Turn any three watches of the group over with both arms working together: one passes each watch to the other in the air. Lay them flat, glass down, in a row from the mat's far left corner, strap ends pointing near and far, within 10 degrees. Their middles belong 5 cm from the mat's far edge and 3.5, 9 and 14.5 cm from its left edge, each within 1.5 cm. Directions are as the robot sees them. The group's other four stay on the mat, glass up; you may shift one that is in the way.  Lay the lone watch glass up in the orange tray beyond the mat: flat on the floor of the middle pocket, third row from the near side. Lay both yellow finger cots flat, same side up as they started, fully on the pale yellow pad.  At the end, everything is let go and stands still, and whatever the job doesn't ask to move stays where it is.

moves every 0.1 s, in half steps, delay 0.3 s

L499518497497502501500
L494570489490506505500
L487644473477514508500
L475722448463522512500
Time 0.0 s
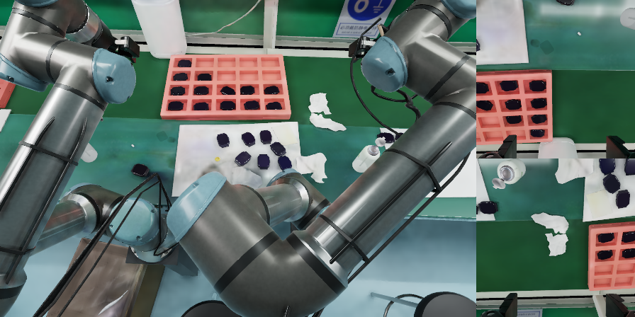C562 R585630384503587549400499507087 L423635391499590544400497503088

L478696451469520509500
L470744422460526510500
L464776392452530507500
L470726405462524505500
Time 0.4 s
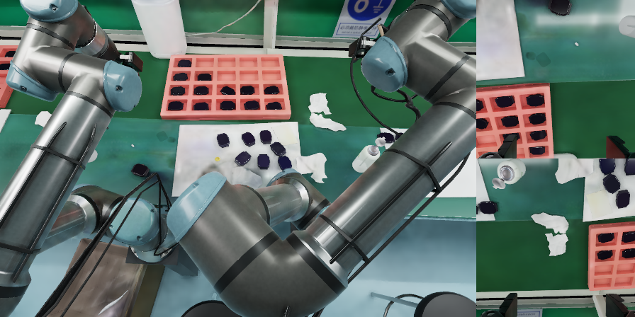C562 R585630384503587549400499507087 L421653388498593535401494509088

L466746376456526502500
L475678403468520500500
L474688383466520500500
L475678377467520498500
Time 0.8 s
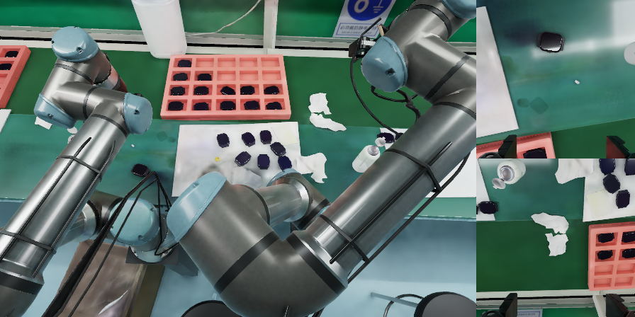C562 R585630384503587549400499507087 L417682377498598519403494521088

L479652387471518497500
L486610415480512497500
L491568445488508498500
L496536471494504498500
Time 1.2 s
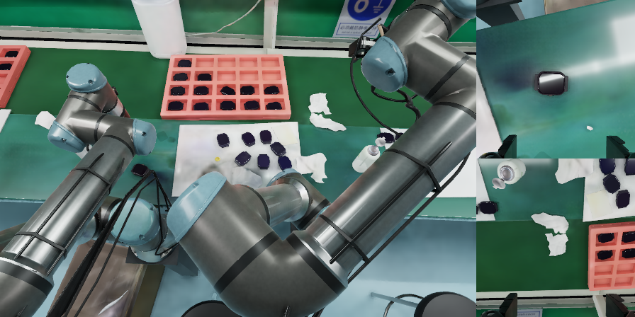C562 R585630384503587549400499507087 L414701365499600507404497529088

L499518487
L500508494
L499504497
L501500498
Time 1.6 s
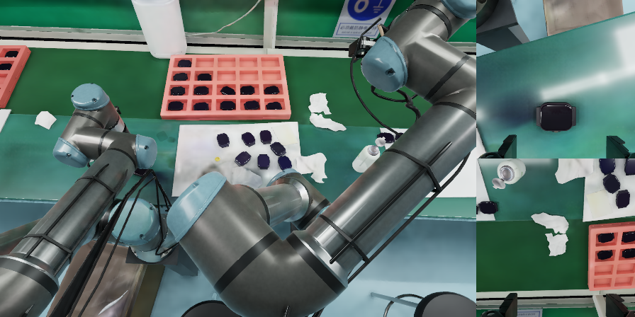C562 R585630384503587549400499507087 L413712357500600501406500533088

hold
hold
hold
hold
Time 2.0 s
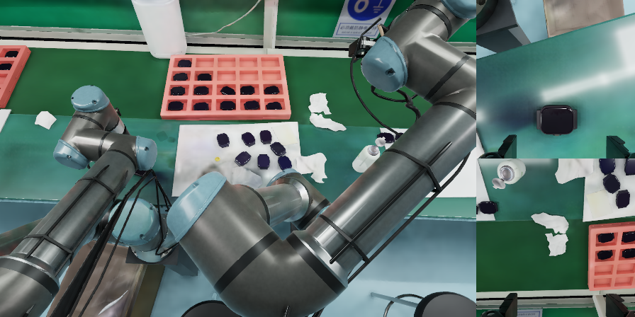C562 R585630384503587549400499507087 L413713356500600500406500533088

hold
L500512504
L502544507
L503582510
L501616503
L502628494
L500612489
L499580487
L497548490
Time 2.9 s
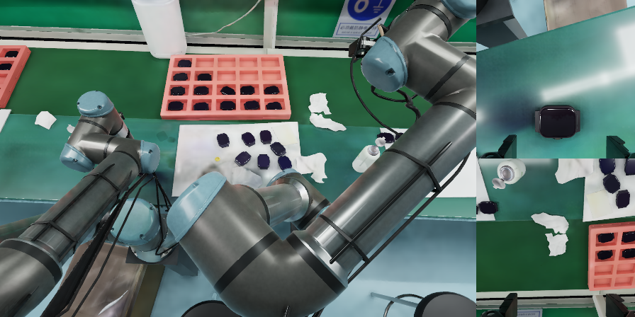C562 R585630384503587549400499507087 L413720357500600500406500533088

L498526493
L500512496
L499506497
hold
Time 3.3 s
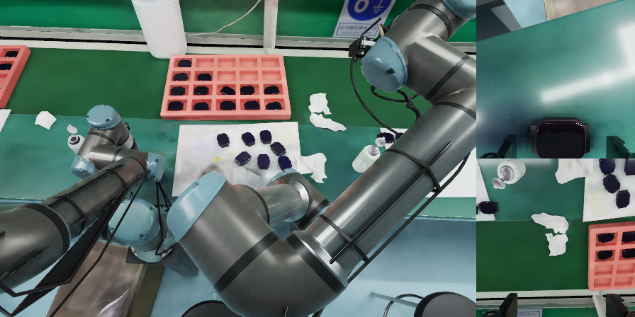C562 R585630384503587549400499507087 L413732356500600500406500533088

hold
hold
hold
hold
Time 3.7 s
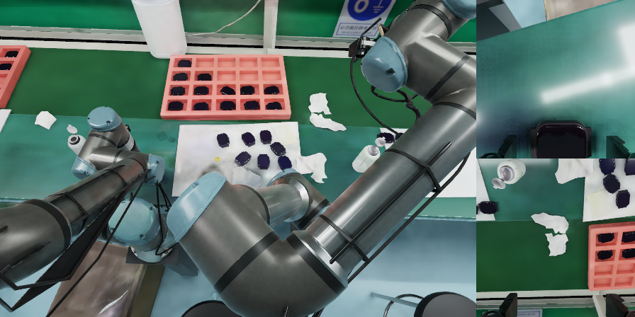C562 R585630384503587549400499507087 L413732356500600500406500533088

L500488500
L500478500
L500442500
L501408503
L501388503
L501378503
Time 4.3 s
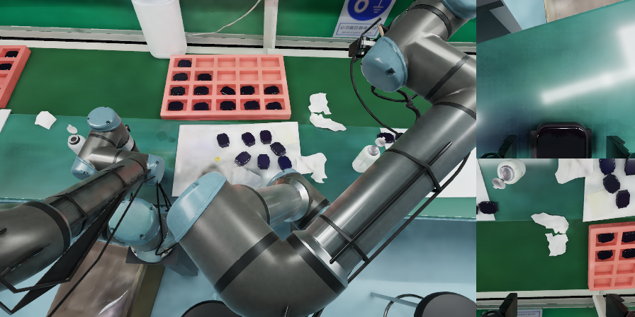C562 R585630384503587549400499507087 L413732355500600500406500533088

L500404500
L500432500
L500460500
L500478500
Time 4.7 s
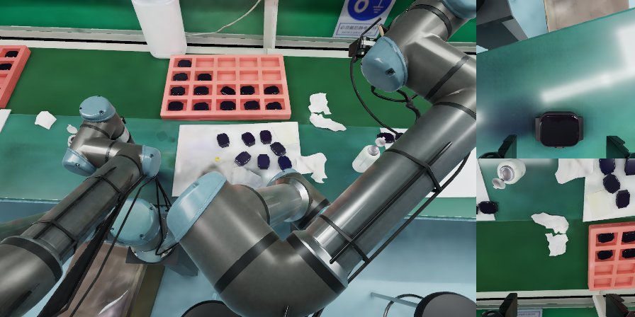C562 R585630384503587549400499507087 L413718356500600500406500533088

L499488502
L499494502
L501496503
hold
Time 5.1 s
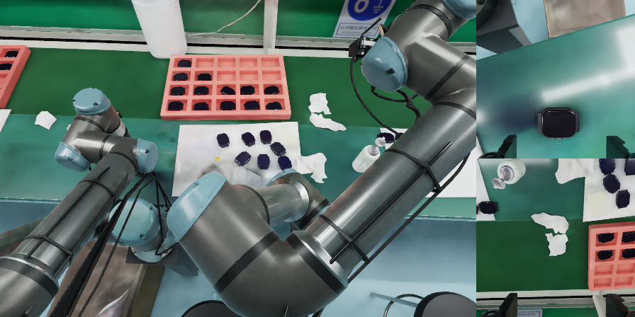C562 R585630384503587549400499507087 L413714356500600500406500533088

hold
hold
hold
hold
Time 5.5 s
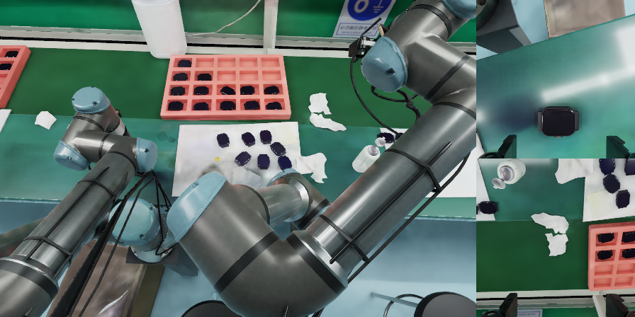C562 R585630384503587549400499507087 L413713356500600500406500533088

L499514502
L500542504
L500578504
L500608500
L500618496
L497602490
L498574489
L497546490
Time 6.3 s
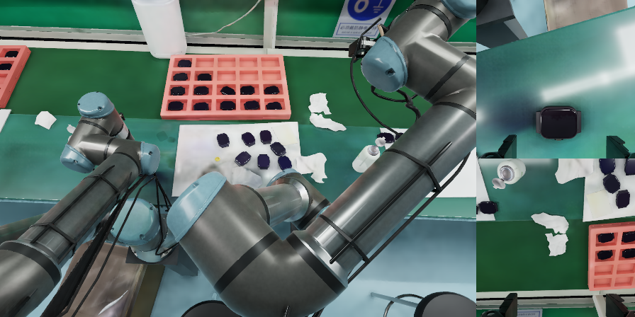C562 R585630384503587549400499507087 L414722357500600501406500533088

L498524493
L500512496
L500506496
L499504497
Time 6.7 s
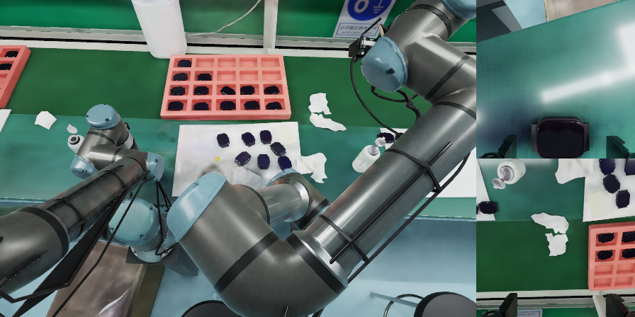C562 R585630384503587549400499507087 L413731356500600501406500533088

hold
hold
hold
hold
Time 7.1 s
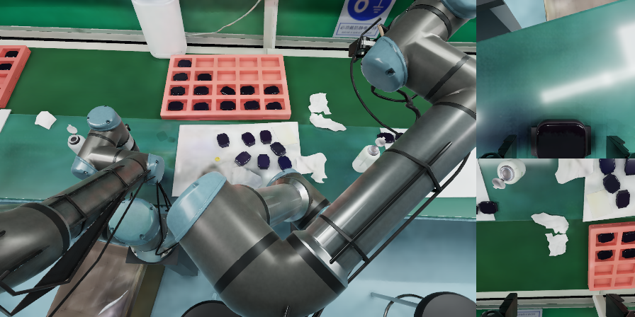C562 R585630384503587549400499507087 L413732356500600500406500533088

L499502502
L501504503
L501506503
L502508501
L502508501
L502506501
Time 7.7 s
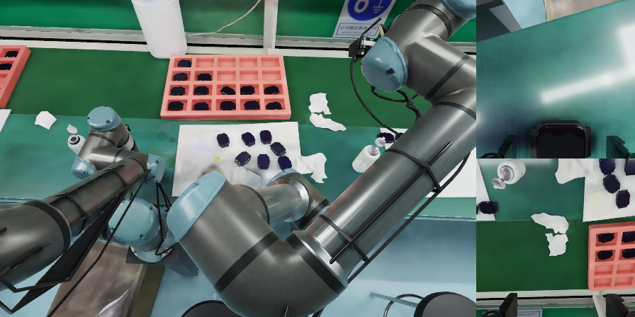C562 R585630384503587549400499507087 L413732356500600500406500533088

L502504501
L500502500500500500460
L500502500500500500460
L500500500500500500460
